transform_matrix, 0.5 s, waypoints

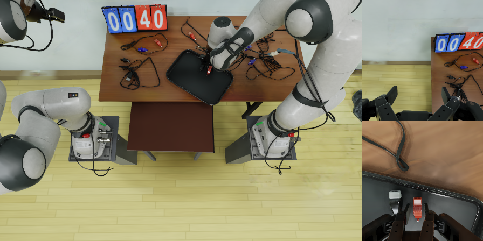R 366 -168 27, 0 0 -100, -35 -94 0, 32. L 347 515 399, 47 1 -88, 1 -100 -1, 89. Camera -275 14 1048, 30 -1 -95, -1 -100 1
right matrix: 0.938 -0.346 -0.001 0.366 -0.346 -0.938 -0.003 -0.168 0.001 0.003 -1.000 0.027; gripper: 0.032
left matrix: 0.880 0.007 0.474 0.347 0.000 -1.000 0.014 0.515 0.474 -0.012 -0.880 0.399; gripper: 0.089

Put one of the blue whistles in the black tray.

right matrix: 0.938 -0.346 0.002 0.366 -0.346 -0.938 0.004 -0.168 0.000 -0.005 -1.000 0.074; gripper: 0.040
